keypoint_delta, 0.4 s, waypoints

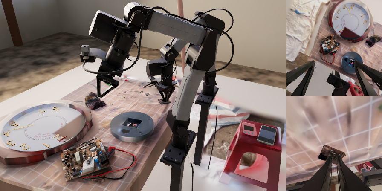R 113 624 1059, 0 100 -1, 73 1 69, 16. L -131 348 676, -46 89 0, -2 -2 100, 98. Camera 644, 0 50 87, 100 1 0

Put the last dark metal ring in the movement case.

R500435499503500505497500499 L499500500
